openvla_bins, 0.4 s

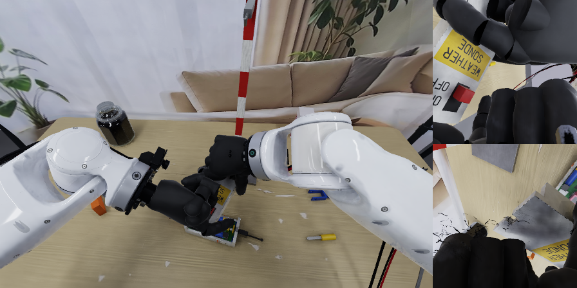R 26 66 469, -1 64 76, 82 44 -36, 70, tips -15 -97 213, 2 -189 207, -4 -128 129, 4 -129 100, 23 -132 101. L -10 105 414, 38 0 92, 85 40 -35, 88, tips -58 98 197, -41 218 196, -21 139 96, -6 135 87, 10 128 81. Camera 621, -1 -68 -74

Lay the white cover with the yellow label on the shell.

128 128 128 128 128 128 69 128 128 128 128 128 128 128 128 128 128 128 128 128 128 128 120 122 99 128 128 128 244 128 128 128 128 128 128 128 128 128 128 128 128 128 128 128
